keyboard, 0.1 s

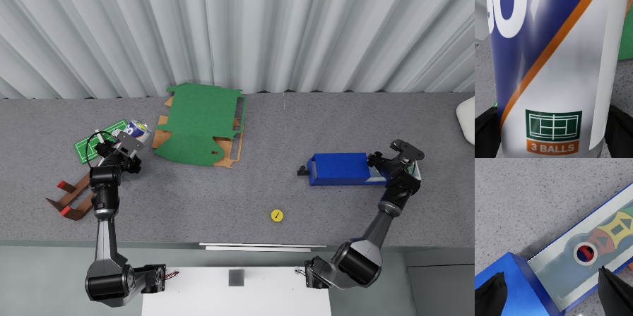R 505 901 351, 23 81 54, 83 12 -55, 70. L -375 852 375, -20 74 64, 77 53 -37, 74. Camera 1056, 0 92 38, 100 0 0

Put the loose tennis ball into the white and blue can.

R> d9 f3 s5 k1 e1 x5 L> a10 f1 s2 k1 j1 x41
